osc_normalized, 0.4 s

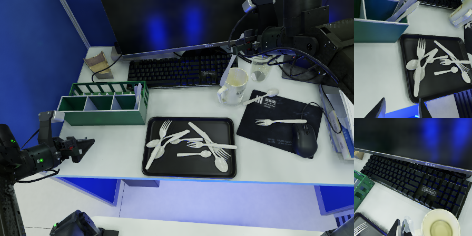R 463 -89 296, 60 56 -57, 52 -82 -24, 2. L 212 299 206, 62 -47 -63, -18 -87 47, 30. Camera -2 3 723, 49 11 -87, 7 -99 -9

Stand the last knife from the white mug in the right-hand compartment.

[-0.199, 0.303, -0.002, 0.025, -0.056, 0.150, 1.00, 0.000, 0.000, 0.000, 0.000, 0.000, 0.000, 0.33]
